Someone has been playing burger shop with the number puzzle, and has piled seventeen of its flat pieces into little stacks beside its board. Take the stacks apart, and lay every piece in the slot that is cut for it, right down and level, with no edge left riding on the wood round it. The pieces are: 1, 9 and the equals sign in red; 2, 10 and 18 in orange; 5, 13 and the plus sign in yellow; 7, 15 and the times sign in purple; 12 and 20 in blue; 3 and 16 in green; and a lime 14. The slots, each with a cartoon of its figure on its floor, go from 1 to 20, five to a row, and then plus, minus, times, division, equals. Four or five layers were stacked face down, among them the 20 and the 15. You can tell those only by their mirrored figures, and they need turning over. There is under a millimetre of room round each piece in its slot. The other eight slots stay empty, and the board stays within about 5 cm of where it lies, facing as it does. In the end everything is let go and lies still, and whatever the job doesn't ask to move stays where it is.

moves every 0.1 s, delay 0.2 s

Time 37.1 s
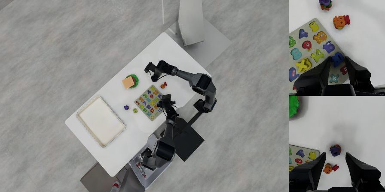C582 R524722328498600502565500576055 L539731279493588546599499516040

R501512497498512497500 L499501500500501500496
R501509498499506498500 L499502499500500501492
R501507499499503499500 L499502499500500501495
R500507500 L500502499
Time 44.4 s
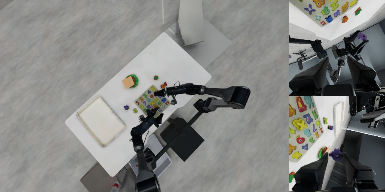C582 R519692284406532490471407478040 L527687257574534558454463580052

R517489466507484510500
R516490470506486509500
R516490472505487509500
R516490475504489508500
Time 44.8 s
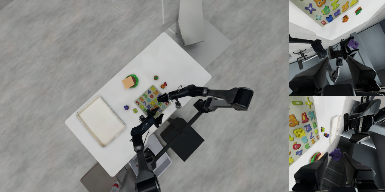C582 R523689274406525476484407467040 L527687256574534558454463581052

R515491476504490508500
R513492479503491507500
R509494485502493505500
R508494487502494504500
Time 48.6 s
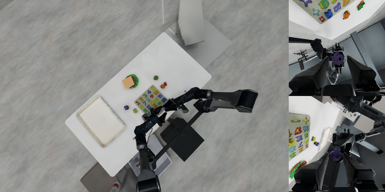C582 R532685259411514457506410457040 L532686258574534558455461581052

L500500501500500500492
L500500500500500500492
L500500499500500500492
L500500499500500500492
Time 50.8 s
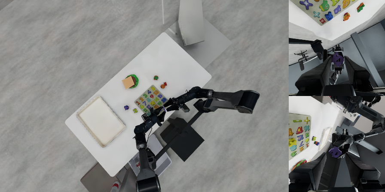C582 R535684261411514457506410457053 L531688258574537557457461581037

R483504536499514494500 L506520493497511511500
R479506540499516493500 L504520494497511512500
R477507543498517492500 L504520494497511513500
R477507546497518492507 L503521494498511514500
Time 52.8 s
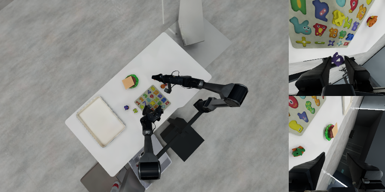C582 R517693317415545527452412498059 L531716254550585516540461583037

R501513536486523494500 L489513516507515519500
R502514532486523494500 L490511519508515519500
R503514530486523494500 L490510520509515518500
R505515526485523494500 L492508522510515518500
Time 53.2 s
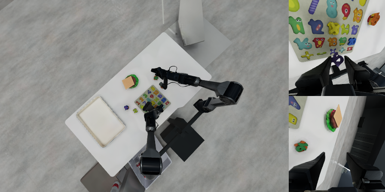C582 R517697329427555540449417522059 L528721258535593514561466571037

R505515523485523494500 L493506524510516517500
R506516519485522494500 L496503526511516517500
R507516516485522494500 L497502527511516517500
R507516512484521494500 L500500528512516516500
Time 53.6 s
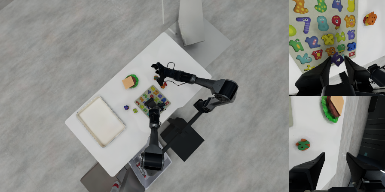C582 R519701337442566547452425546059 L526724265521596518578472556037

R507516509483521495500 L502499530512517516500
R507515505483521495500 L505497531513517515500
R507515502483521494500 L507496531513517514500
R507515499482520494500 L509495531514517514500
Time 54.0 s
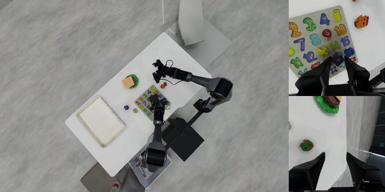C582 R521706340456577547461437567059 L527724273509596527591481537037

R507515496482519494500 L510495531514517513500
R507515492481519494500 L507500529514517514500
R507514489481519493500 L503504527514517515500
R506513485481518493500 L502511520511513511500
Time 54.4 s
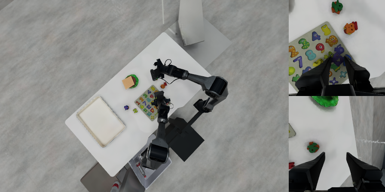C582 R522710340470587539475453585059 L530724282501592538598491517037

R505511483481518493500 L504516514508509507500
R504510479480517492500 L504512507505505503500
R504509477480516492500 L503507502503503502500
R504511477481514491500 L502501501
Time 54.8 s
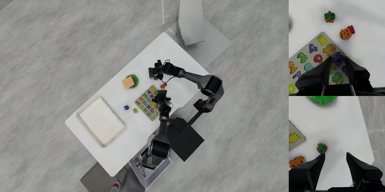C582 R524714336483595526490472596059 L531728288497588548600501504037

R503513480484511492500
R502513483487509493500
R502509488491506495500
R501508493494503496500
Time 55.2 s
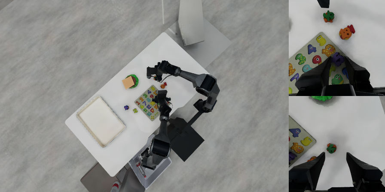C582 R524718329493599509503491600059 L531729288496587549600502503037

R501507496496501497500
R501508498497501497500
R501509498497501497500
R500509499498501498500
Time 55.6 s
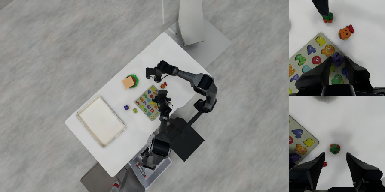C582 R524721327496600504507496600059 L531729288497587550600502502037

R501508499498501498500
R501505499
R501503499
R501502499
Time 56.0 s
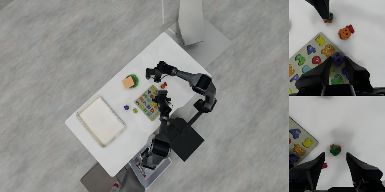C582 R525723327498600503507497600059 L532729288497587550600503502037

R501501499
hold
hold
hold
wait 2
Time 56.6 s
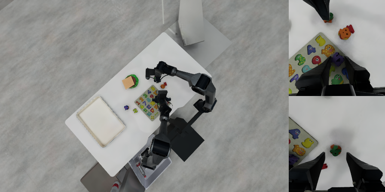C582 R524724327498600502507498600059 L531729288497587550600503502037

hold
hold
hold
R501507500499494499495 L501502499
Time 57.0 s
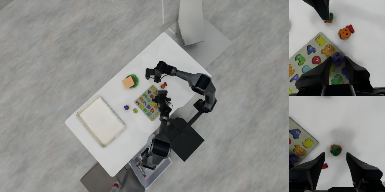C582 R524724327499600502507498600059 L532729288497587550600503502037

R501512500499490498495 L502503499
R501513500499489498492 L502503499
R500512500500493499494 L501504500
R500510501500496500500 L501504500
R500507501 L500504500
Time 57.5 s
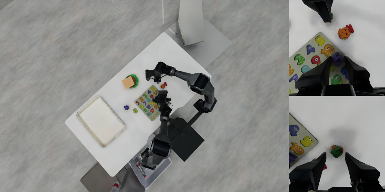C582 R525727326501600500500500600051 L532729288497586550600502502037

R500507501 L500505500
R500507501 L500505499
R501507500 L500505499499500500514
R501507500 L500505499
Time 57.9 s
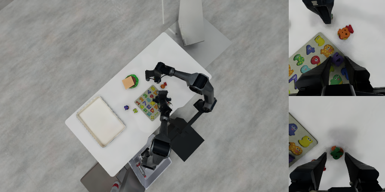C582 R525729326501600500498500600050 L532730288497586551600502502037

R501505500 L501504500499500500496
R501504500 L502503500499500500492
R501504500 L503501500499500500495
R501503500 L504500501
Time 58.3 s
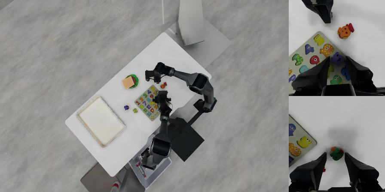C582 R525730326501600500498500600050 L532731288497587550600502502043

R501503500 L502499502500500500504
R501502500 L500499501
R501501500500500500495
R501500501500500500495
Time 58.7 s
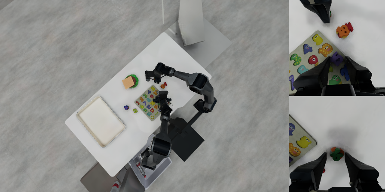C582 R525730326501600500497500600050 L533731288497587550600502502043

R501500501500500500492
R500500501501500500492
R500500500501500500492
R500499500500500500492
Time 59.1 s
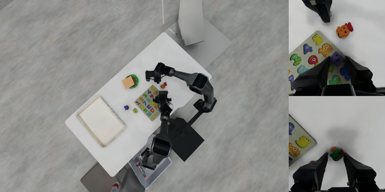C582 R525731326501600500497500600041 L533731288497587550600502502044

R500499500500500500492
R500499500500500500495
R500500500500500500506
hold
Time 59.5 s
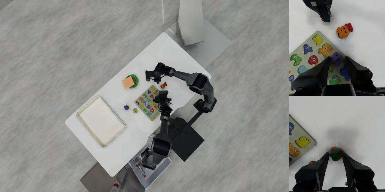C582 R525731326501600500497500600038 L533731288497587550600502502044

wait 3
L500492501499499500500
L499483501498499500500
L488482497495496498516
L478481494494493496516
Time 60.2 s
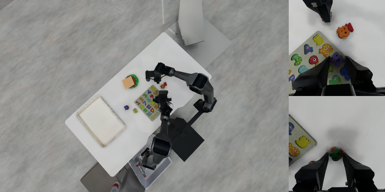C582 R525731326501600500497500600038 L533731288497587549600503502044

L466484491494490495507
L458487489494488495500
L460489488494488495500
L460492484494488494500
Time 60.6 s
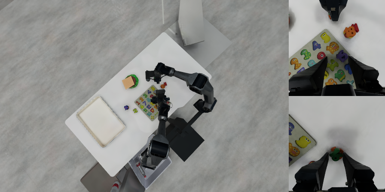C582 R525731326501600500497500600038 L526726286496591542600500510059

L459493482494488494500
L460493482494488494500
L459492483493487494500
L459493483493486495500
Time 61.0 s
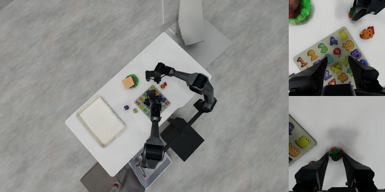C582 R525731326501600500497500600038 L513724282497594535597495524059

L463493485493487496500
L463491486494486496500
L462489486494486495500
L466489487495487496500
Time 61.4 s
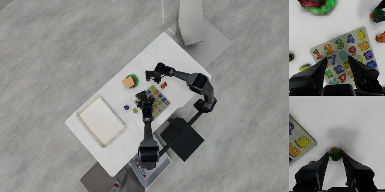C582 R525731326501600500497500600038 L499724277497597525591493540059

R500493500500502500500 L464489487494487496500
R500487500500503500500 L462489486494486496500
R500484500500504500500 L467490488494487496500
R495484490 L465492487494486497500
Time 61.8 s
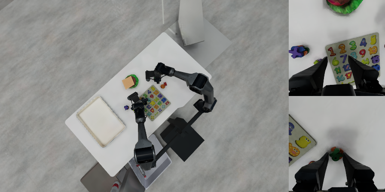C582 R525731326501600500497500600038 L487721273498599517584493554059

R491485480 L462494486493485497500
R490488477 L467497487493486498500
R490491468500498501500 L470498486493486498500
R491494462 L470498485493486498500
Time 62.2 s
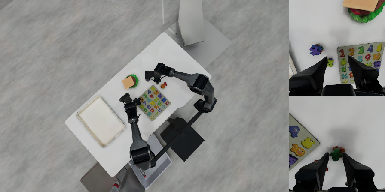C582 R524728323501600500501500600038 L476718270499599511575494566059

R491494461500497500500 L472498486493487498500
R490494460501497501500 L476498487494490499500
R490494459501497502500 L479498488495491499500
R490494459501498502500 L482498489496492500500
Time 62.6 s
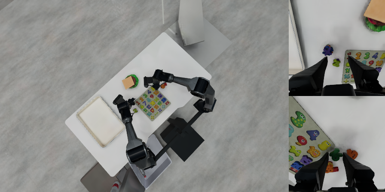C582 R522727311503600499498501600038 L467717267500600504565497576059

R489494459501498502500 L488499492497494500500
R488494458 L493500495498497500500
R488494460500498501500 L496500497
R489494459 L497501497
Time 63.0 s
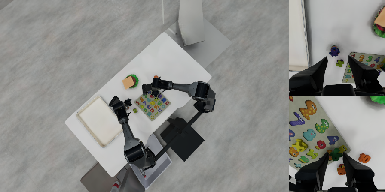C582 R518727298502600499495501600038 L462716265501600501559499580059

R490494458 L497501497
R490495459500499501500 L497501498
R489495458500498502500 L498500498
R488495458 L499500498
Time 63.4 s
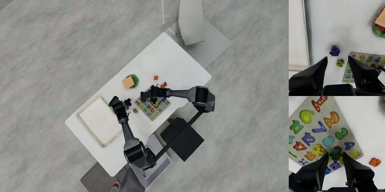C582 R515726284502600500493501600038 L462716264501600500559499580059

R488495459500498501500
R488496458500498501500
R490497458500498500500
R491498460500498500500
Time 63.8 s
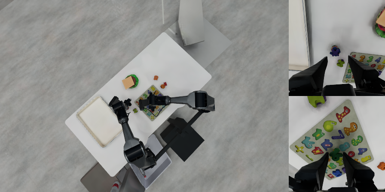C582 R511725271500600500490500599038 L462717264501600500559500581059

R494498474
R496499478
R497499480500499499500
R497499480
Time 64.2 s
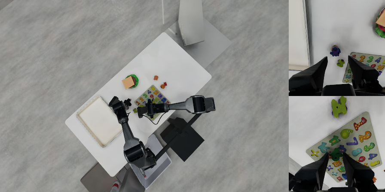C582 R508725259500600500487500599038 L461717264501600500559500581059

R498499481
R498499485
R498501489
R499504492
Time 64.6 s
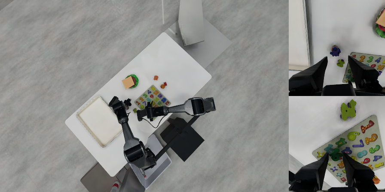C582 R508726254501600500486500599038 L461717264501600500559500581059

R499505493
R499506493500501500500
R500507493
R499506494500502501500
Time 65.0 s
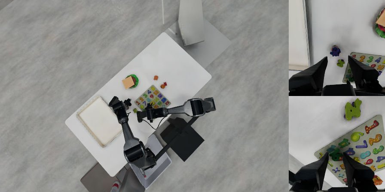C582 R508727252502600500487500599038 L461717264501600500559500581059

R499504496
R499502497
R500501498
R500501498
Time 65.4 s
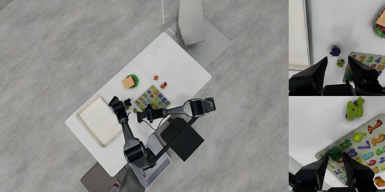C582 R508728251501600500489500599038 L461717264501600500559500581059

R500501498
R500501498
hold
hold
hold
